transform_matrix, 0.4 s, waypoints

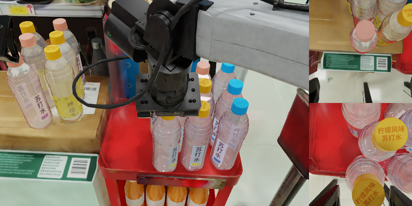R 260 -29 196, 38 -3 -92, 0 -100 3, 53. L 281 278 306, 47 -1 -88, 0 -100 1, 98. Camera -85 1 551, 72 -2 -70, -1 -100 1
right matrix: 0.924 0.000 0.384 0.260 0.012 -1.000 -0.028 -0.029 0.383 0.030 -0.923 0.196; gripper: 0.053
left matrix: 0.881 0.005 0.473 0.281 0.009 -1.000 -0.005 0.278 0.473 0.009 -0.881 0.306; gripper: 0.098

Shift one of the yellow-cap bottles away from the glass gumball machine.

right matrix: 0.916 0.005 0.400 0.264 0.006 -1.000 -0.001 -0.031 0.400 0.003 -0.916 0.192
